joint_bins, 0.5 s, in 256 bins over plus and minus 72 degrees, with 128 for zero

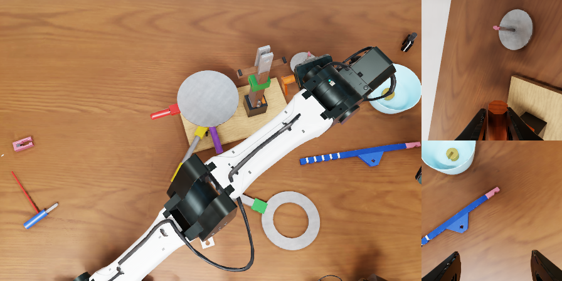R joints -25 58 52 -49 0 0, 241 -368 198, 51 -26 -82, -45 -90 1, 49. L joints -53 150 152 -67 -34 24, 438 -153 154, 68 6 -73, -68 -33 -65, 14. Camera 35 35 898, 33 1 -94, 1 -100 0

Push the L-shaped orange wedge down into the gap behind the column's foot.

128 128 128 128 128 128 137 128 120 107 137 124 131 0
